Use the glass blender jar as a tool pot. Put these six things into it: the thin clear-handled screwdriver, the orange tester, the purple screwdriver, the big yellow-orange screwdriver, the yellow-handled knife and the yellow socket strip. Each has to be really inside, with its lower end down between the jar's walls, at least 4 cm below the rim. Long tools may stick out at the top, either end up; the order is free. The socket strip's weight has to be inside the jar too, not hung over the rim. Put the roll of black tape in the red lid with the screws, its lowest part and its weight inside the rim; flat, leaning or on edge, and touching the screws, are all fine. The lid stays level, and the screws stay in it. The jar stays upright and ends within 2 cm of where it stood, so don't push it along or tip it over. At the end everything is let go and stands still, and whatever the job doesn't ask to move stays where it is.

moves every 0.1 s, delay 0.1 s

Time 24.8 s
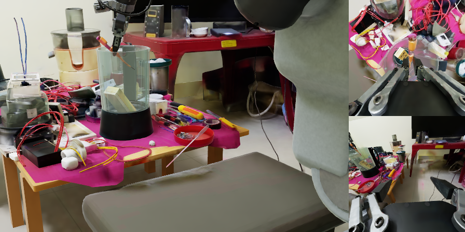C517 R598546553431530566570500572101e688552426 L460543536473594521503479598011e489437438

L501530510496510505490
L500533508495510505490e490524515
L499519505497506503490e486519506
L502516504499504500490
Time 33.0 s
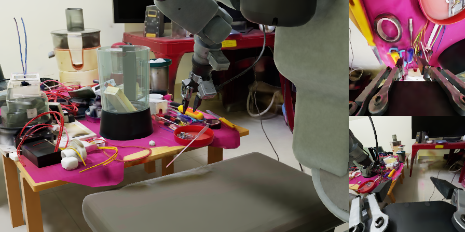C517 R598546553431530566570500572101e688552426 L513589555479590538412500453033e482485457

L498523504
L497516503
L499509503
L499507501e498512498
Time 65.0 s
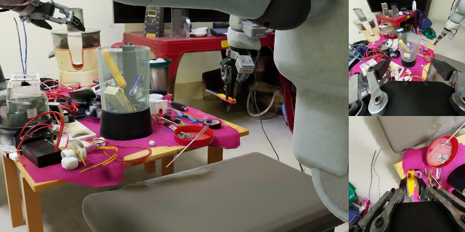C517 R539569535488598515404492473021e632467529 L440520492542546578588499453101e457488357

R466453492491506507490
R466453491491506506490
R465452492491506506490
R465453491491505507490
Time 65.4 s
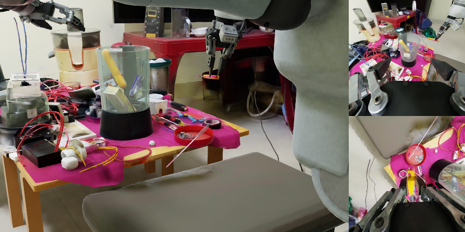C517 R527553530482598504403483482021e629464528 L440520492542546578588499453101e457488357

R466453492491505507490
R467453491491506506490
R466453491491506506490
R466453491491506507490
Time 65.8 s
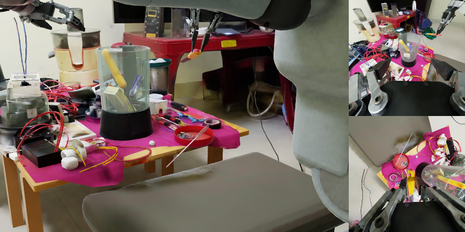C517 R513533524473596490404472493021e623460526 L440520492542546578588499453101e457488357

R466453491491506507490e483484492
R466453491490506506490e481483491
R466453493491506506490
R467455493490506506490
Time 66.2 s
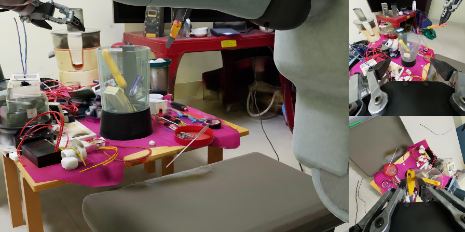C517 R500515519464591479407464504021e615455523 L440520492542546578588499453101e457488357

R466454490490506507490
R463455489488507507490
R462457489487507506490
R464467491486507505490e473500492
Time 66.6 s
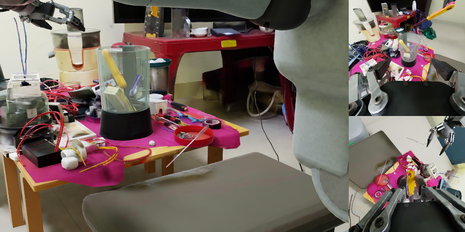C517 R486497513454583468411458518021e607454521 L440520492542546578588499453101e457488357

R466477493485507505490e476504494
R476488499489505503490
R481501504488505501490
R481507504484507501490
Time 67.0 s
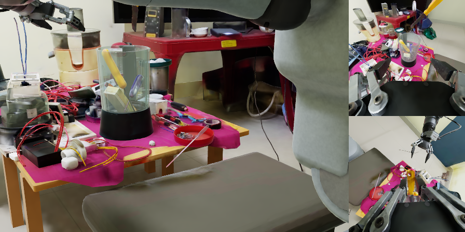C517 R475491510448574457415459532021e598458520 L440520492542546578588499453101e457488357

R483519510481508500490
R487525513481508499490
R490531515481508498490
R491532515482508498490
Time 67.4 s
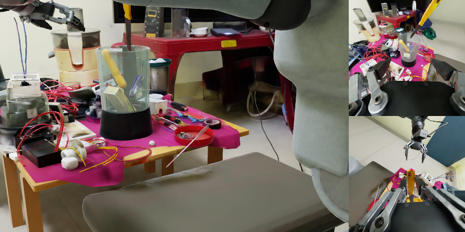C517 R470500514444561444418470550021e594469523 L440520492542546578588499453101e457488357

R492534515483507498490
R493534515484507498490
R495526511488505498490
R496526510490505499490
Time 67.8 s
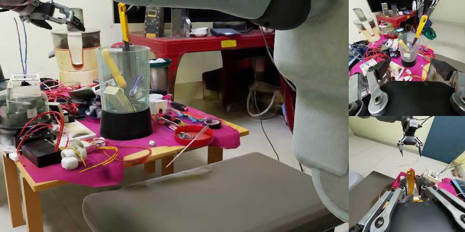C517 R468513519441551438423485561021e592481525 L440520492542546578588499453101e457488357

R496528510490505500490
R498534511490505499490
R499522509494504499490
R498515507496503500490
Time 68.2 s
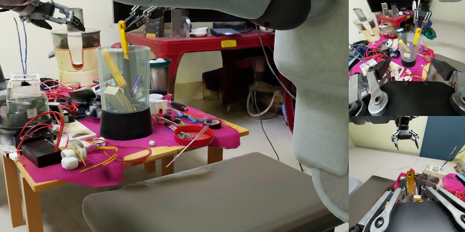C517 R467524522437544436426493567021e591490525 L440520492542546578588499453101e457488357

R498514506497502500490
R498518507497502500490
R498514505498502500490
R499511505
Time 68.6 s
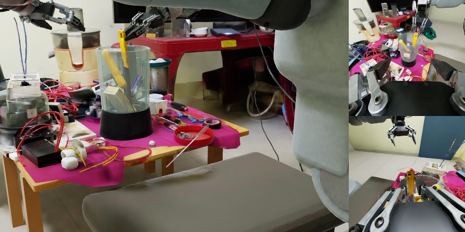C517 R466529524436541436428495569021e590494525 L440520492542546578588499453101e457488357

R500509504499502500490
R500508504
R500508502498501500490
R499508502
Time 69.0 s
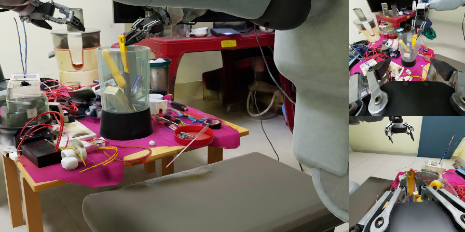C517 R466531525434541436429496570021e591496525 L440520492542546578588499453101e457488357

R499508503
R499504502499501500514
R499502502500501500512
R500501501500501500511
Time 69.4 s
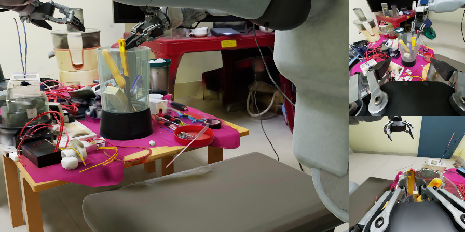C517 R466534526434540436430496571030e590497524 L440520492542546578588499453101e457488357

hold
hold
hold
hold
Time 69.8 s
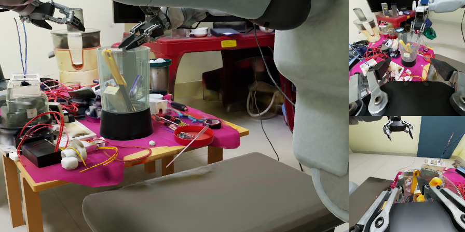C517 R466534526434540437430496571032e591497525 L440520492542546578588499453101e457488357

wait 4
R507490507
R514480513
R525478514502499499493
R532484508504498497493
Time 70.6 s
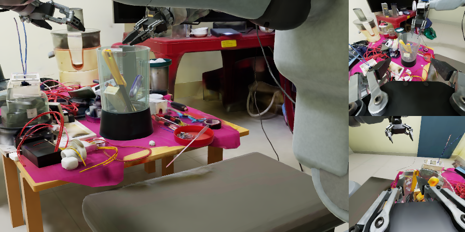C517 R471528530434541437430497571031e595494527 L440520492542546578588500453101e457488357

R535490502505497496494
R535499496506496496500
R536507492506495495500
R536512490506495494500
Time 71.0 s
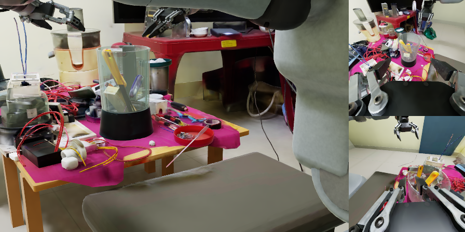C517 R485528531439549438427496568026e606489530 L440520492542546578588500453101e457488357

R521507492504497496500
R517513493504497496500
R520523492506496495500
R526529493507496494500
